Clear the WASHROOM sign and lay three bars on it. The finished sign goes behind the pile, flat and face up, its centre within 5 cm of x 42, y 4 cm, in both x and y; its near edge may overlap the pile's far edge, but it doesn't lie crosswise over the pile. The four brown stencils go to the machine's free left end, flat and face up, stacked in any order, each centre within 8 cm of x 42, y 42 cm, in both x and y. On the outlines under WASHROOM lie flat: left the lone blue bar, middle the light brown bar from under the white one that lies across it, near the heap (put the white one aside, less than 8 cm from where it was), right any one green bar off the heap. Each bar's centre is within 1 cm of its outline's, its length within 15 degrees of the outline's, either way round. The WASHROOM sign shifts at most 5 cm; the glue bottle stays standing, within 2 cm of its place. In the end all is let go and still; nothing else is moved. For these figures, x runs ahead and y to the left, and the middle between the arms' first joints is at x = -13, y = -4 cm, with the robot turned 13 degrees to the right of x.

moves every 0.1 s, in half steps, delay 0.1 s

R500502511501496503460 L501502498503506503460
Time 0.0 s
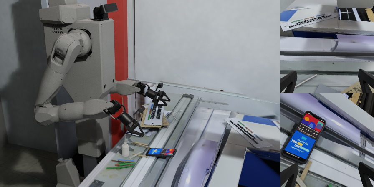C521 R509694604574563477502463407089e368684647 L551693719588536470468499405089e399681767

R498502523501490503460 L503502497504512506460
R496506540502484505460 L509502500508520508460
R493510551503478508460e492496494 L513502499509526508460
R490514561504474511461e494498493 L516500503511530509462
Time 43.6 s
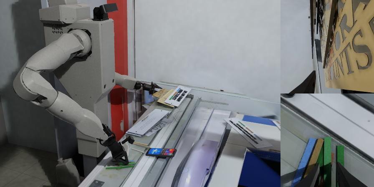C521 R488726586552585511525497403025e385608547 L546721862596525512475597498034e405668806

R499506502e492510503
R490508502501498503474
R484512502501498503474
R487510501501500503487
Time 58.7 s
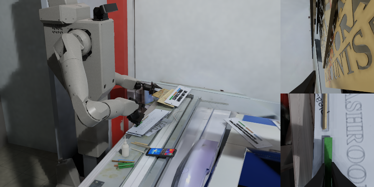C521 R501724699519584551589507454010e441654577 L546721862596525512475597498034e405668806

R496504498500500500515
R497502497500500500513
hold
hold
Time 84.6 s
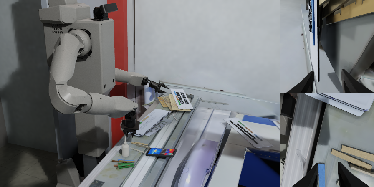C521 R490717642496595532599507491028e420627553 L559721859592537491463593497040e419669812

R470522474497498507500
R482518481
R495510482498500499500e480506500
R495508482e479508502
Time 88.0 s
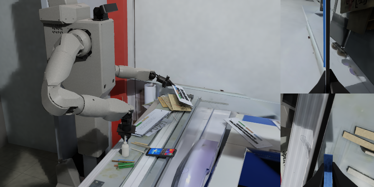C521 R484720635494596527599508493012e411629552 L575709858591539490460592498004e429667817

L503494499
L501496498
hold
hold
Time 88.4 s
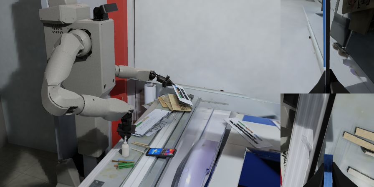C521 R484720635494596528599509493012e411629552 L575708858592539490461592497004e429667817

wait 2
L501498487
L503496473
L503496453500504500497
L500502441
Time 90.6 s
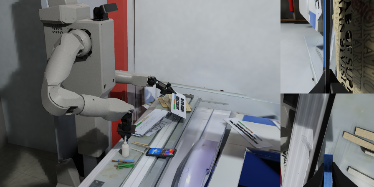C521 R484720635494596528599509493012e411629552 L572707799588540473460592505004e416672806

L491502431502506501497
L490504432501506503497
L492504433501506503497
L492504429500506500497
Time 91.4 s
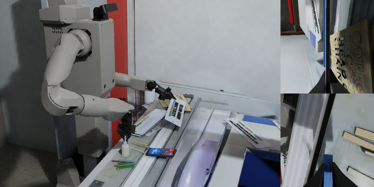C521 R484720635494596528599509493012e411629552 L569708770584541465460591509004e415675801

L494502430499506502497e507504494
L495504432499508502497
L496508435502508501497
L498510440502506501497
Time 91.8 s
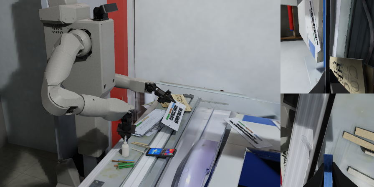C521 R484720635494596528599509493012e411629552 L567709756582541460459591510004e416676799

L497516442501504503497
L497518446501504503497
L498514464
L499514473501502503497
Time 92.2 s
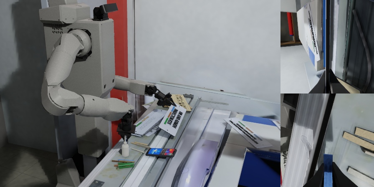C521 R484720635494596528599509493012e411629552 L566712745580542457459590513004e418678796

L499514478
L498514475
L497512477502502501497
L498510484
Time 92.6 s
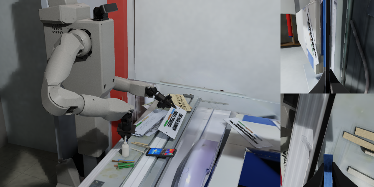C521 R484720635494596528599509493012e411629552 L566713741579543457458590513004e419679794

L499508487
L499508487501500503497
L498510484
L498510484501502503497
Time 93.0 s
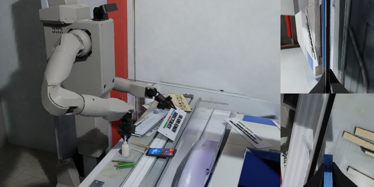C521 R484720635494596528599509493012e411629552 L566714739579544457458590514004e419679794

L498508490e505500502
L500506496
hold
hold
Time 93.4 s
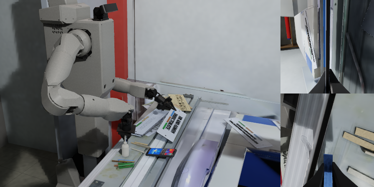C521 R484720635494596528599509493012e411629552 L566715736578544456457589514004e420680793

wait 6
L498506504
L495514507
L495522507
L492528508
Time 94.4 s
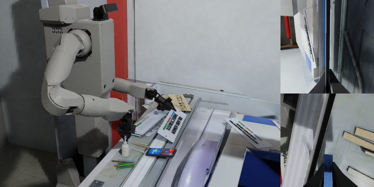C521 R484720635494596528599509493012e411629552 L566717737578544456457589514004e420680793

L492524503
L493516501
L494514499504500511527
L496512500508500521527
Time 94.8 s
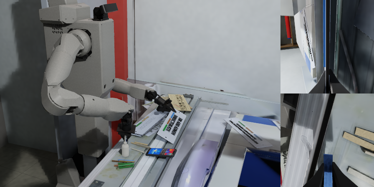C521 R484720635494596528599509493012e411629552 L565720738578545456457589514007e420680793

L498506499508502526520
L508490497506502520500
L508490501508500521500
L504496502510500522500
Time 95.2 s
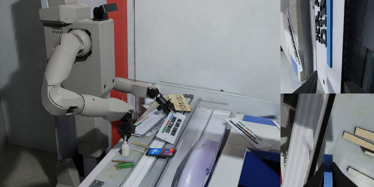C521 R484720635494596528599509493012e411629552 L564722737568560459442579519029e424680794

L504498502509500524500
L504498500509500524500
L504496500509500524500
L504494500509500524500
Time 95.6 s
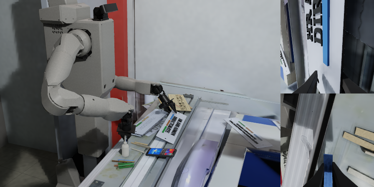C521 R484720635494596528599509493012e411629552 L564723738556574463428566524029e431681795

L489496504506500516500
L479496508503500508500e497490521
L462506512e476488524
L461514518
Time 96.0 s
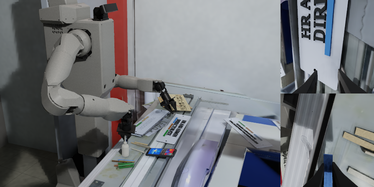C521 R484720635494596528599509493012e411629552 L563720738550579465423559525029e435680796

L466514513
L474510510
L479506508
L479506508
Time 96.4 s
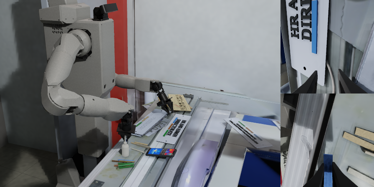C521 R484720635494596528599509493012e411629552 L558721740548581466422557526029e431679799

L479508508
L478508510
L482508507
L489506506
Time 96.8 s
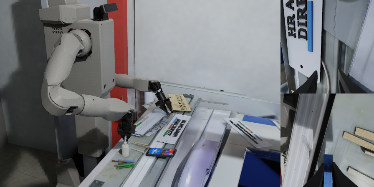C521 R484720635494596528599509493012e411629552 L555721741548581466422557526029e428678800

L492506503
L495506502
L494506504
L494506504
L497506503
hold
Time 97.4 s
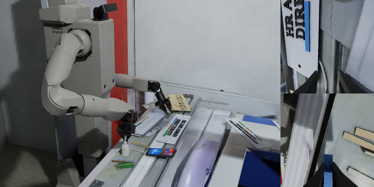C521 R484720635494596528599509493012e411629552 L554722741548581466422557526029e427678800

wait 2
R505496509 L496486505
R509492519503502499490 L490472507
R514490539507504499490 L487458519
R519490556507504499490 L485454528501498498500
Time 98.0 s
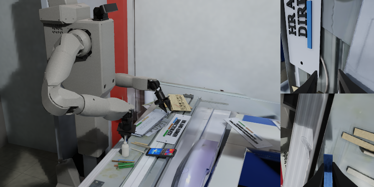C521 R485719636494596528599509492012e412629553 L553718742548581466422557526029e426677801

R520494570507504499490 L488462552503494493500
R519496576510504498490 L487472564501492492500
R511498551507502499490 L486492542
R510498546507502499490 L486494542502496496500
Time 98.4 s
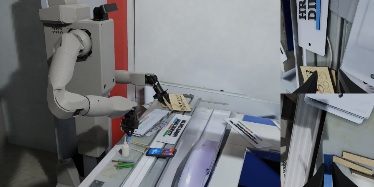C521 R489717648497594533599507489012e418635556 L552710752553579469424561523029e421674805

R516498553507506499490 L491484551503494493500
R513500545505504498490 L492486547502494495500
R509498554507502499490 L488492543502496496500e473478521
R514498557507506499490 L488488552501494494500e469476521
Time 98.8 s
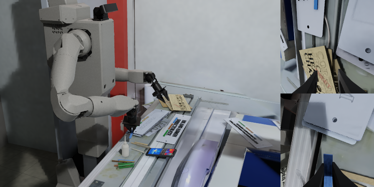C521 R492716656499593537599506486012e421639559 L551708762558577473425563521029e415670808

R512498542504504500490 L494486548502494495500
R512498551507502499490 L490492548504494495500
R516498557507504499490e514542532 L491486551501494492500
R512502542504504500490e508534526 L493486545501494494500
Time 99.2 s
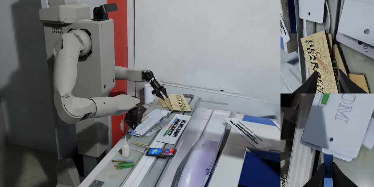C521 R495715665501592540598506483012e424644563 L550704772563574477428567519029e411667811

R507502553506504501490 L487492545502494496500
R512502558507506499490 L487490549500494496500
R512502542505504498490 L493488545501494494500
R510498552507502499490 L491492546502494495500
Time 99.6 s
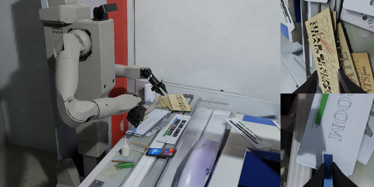C521 R498714674505590543598505479012e426650568 L550701783568571481431570517029e406664812

R516498557507504499490 L488490552501494494500e469502480
R514500543504504500490 L491490546500494496500e476508474
R512498553506504501490 L491496531499494497500
R517496560507506499490 L491496525499496497500
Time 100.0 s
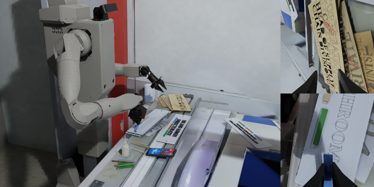C521 R501713683506588547597505477012e430656574 L549698792571568484433573515029e401664810

R522498569510508498490 L496494524
R517496580512506499490 L498500510e494516473
R517496575509506500490e524534550 L498506495e499522467
R518496573509506500490e524532550 L500502496
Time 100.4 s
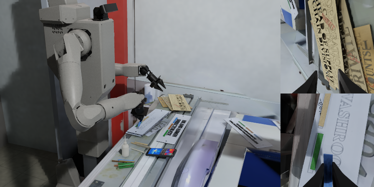C521 R506712695511585551596505472012e432663583 L548697795572568485434574514029e400664808

R523494571510506498490
R522496573510506498490
R517498575509506500490 Le501514478
R517496575509506500490 Le501518472
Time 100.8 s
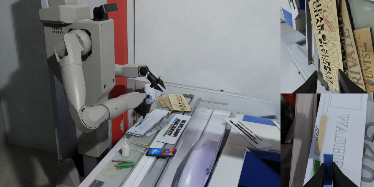C521 R511711707515582555595504468012e436669592 L548697795572568485434574514029e399667805

R519492576510506498490
R520494574510506498490 L499504497
R520496574509506500490e518522558
R520496574509508500490e520520559
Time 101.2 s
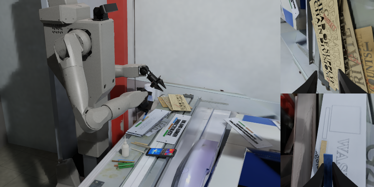C521 R515710721519579559593505464012e438674604 L548696795573567485434574513029e400668802

R522492573508506497490 Le502514477
R520492574510506498490 Le501516474
R509496550506502501490
R507498544506502501490
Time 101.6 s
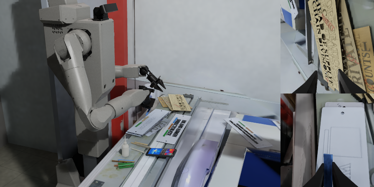C521 R520709734523576562591505460012e441678614 L548697795572567485434574513029e400670800

R511498540505504498490
R518498539505506498490
R504496537e516498518
R502500529e518496508 Le502510486
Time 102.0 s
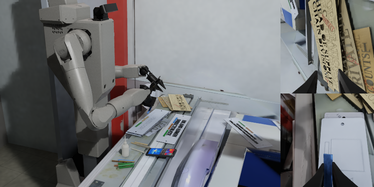C521 R522708740525573563590506457012e442680621 L548697795572567485434574513029e400670799

R506506520501502498490 Le503510484
R515504515
R508502521503502497490e512496507
R502502521e516494503
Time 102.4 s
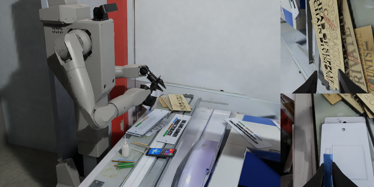C521 R523709744526573564589506456012e444679623 L548697795573567485434574513029e400671798

R501508513
R509510508
R507510510503502499490
R504506506
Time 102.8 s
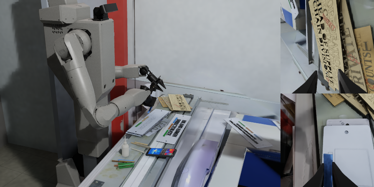C521 R524711746526572564590506456012e446679623 L548697795573567485434574513029e400671797

R499502506e511494496 Le502506490
R498502504e511494494 Le502506490
hold
hold
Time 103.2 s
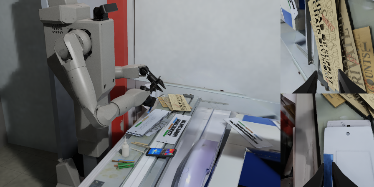C521 R523711747527571565589507456012e447678623 L548697795572567485434574513029e400672796

hold
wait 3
R503512503
R504520506499502502490
R506528507
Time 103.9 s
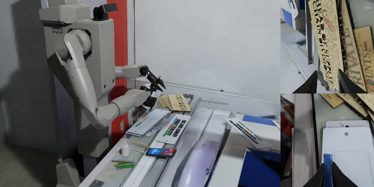C521 R524712746527571565589507455012e447678623 L548697795572567485434574513029e400672796

R502530510500502500490
R499532508e508496501
R495536507e511494496
R495534502
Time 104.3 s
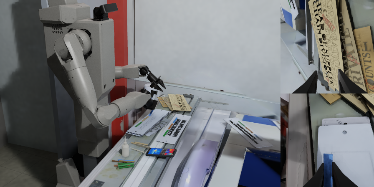C521 R526717748529570565588506454012e447679624 L548697795572567485434574513029e400672796

R500536496
R496536494
R494536493
R493530490495502502490
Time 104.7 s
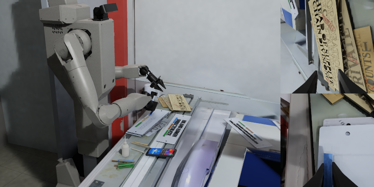C521 R526720749528569566589507455012e449678624 L548697795572567485434574513029e400672796

R493524490495502502490e505496493
R493522490495500502514e508496492
R491520490494498504513
R499514488497500503511
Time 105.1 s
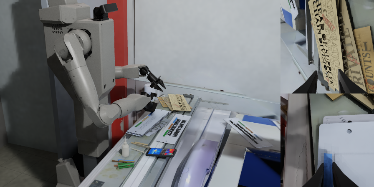C521 R526723749529570565589506454017e449678624 L548697795572567485434574513029e400672796

R499504497
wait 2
R499498502
R499494502
R499480502
R500470500
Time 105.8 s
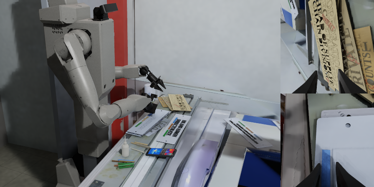C521 R525724747528572564588507454023e449677623 L548697795572567485434574513030e400672796

R500458496
R507452490e521482477
R511456479e525478467
R518460469
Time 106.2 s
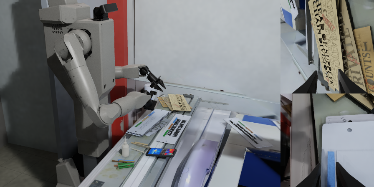C521 R524717747527571565589508454023e450676621 L548697795572567485434574513030e400672796

R512474473
R505482478
R503490488e514486484
R502494496e514488489
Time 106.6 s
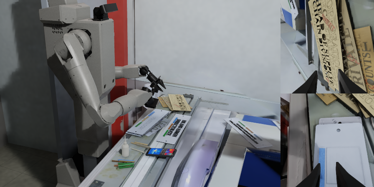C521 R526712743527572564588507454023e453674617 L548697795572567485434574513030e400672796

R506494496
R508494497
R503496499
hold
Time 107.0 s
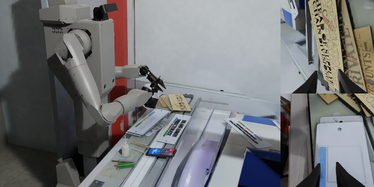C521 R526712743527572564589507454023e454672616 L548697795572567485434574513030e400672796

hold
hold
hold
hold
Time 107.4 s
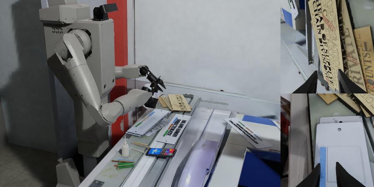C521 R526712743527572564589507454023e454672616 L548697795572567485434574513030e400672796

hold
hold
hold
hold
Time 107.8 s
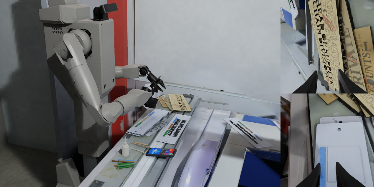C521 R526712743527572564589507454023e454672616 L548697795572567485434574513030e400672796

hold
hold
hold
hold
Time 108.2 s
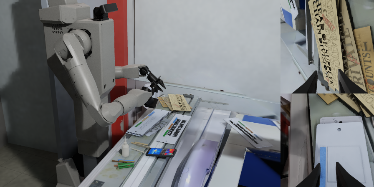C521 R526712743527572564589507454023e454672616 L548697795572567485434574513030e400672796

done
